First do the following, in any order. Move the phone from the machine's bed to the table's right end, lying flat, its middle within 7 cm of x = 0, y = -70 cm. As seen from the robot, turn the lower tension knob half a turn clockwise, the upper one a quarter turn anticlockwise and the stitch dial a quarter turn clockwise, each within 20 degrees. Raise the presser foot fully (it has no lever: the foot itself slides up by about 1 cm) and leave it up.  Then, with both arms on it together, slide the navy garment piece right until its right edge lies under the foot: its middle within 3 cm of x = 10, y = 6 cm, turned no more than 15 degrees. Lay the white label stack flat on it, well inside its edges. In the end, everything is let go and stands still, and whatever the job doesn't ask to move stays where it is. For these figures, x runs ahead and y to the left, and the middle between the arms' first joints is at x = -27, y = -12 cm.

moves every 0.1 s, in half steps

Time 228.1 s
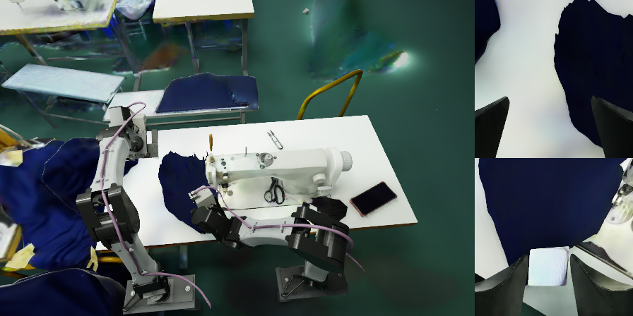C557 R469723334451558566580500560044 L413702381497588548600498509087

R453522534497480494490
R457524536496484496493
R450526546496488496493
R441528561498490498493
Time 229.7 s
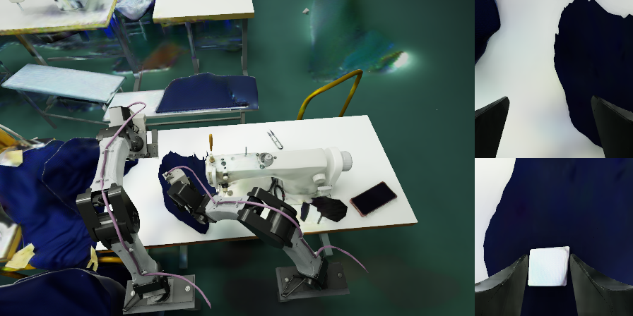C557 R446732355448558562576499564046 L413702381497588548600498509087

R507532507495496494521
R507530507495496494515
R507532507495496494500
R510528505495496494500
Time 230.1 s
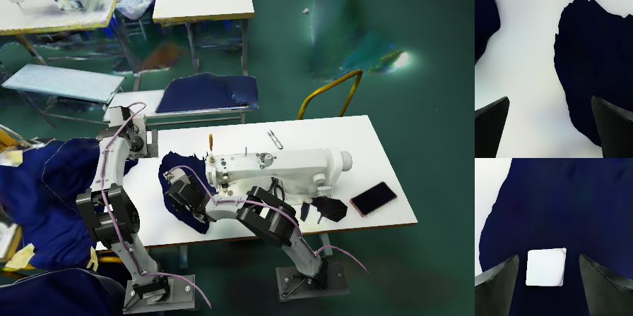C557 R447734356449560562576499565064 L413702381497588548600498509087

R506520501496496496500
R498484500500498504500
R494458499503498508500
R499428486503500508506
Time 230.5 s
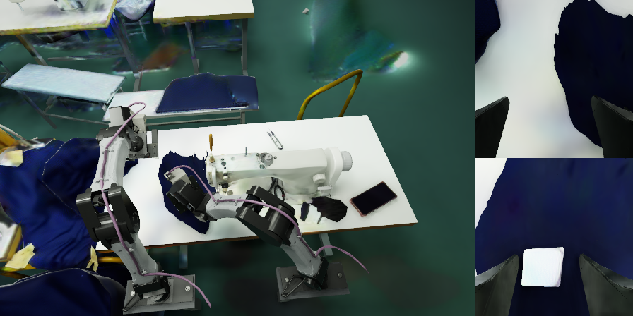C557 R447735356449561560575498566065 L413702381497588548600498509087

R502400472505500510506
R508370456505500512512
R511358447507502515509
R516366431505502510514
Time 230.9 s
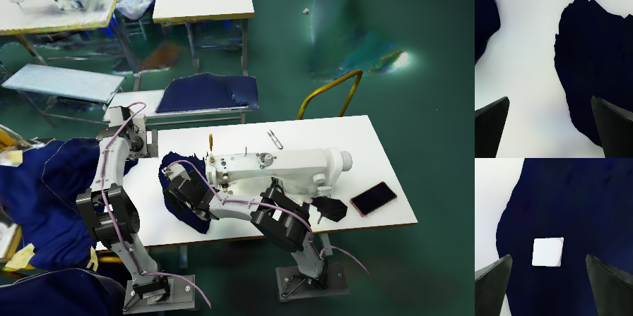C557 R449719351447560560575499567080 L413702381497588548600498509087

R522382426503502508509
R518422449503504506505
R512452475505506508500
R511478489504508504500
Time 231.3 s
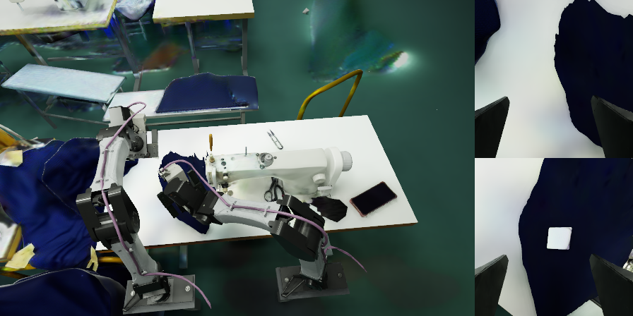C557 R450708345445558560574500568087 L413702381497588548600498509087

R513488489502506502500
R511488489
R509488487
R509488489
